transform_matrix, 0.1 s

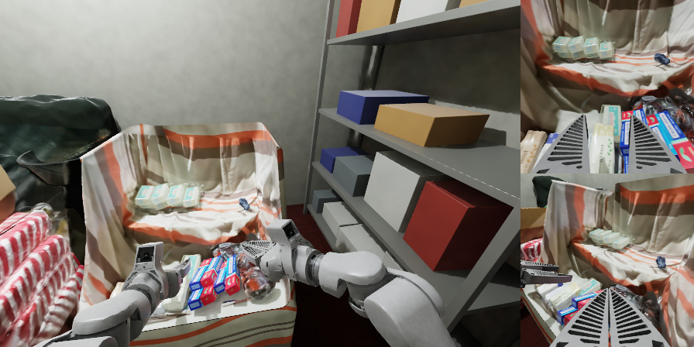R 478 72 103, 62 66 -42, 73 -69 0, 0. L 468 283 42, 82 12 -56, 14 -99 -1, 73. Base. Camera 37 27 566, 89 0 -46, 0 -100 0
right matrix: 0.290 0.727 0.622 0.478 0.305 -0.687 0.660 0.072 0.907 -0.001 -0.421 0.103; gripper: 0.000
left matrix: 0.557 0.136 0.819 0.468 0.072 -0.991 0.116 0.283 0.827 -0.006 -0.562 0.042; gripper: 0.073
base: 0.000 0.000 0.000

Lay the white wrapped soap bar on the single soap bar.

right matrix: 0.290 0.727 0.623 0.478 0.306 -0.687 0.659 0.072 0.907 -0.001 -0.421 0.103
left matrix: 0.556 0.130 0.821 0.472 0.072 -0.992 0.108 0.277 0.828 0.000 -0.560 0.042; gripper: 0.072
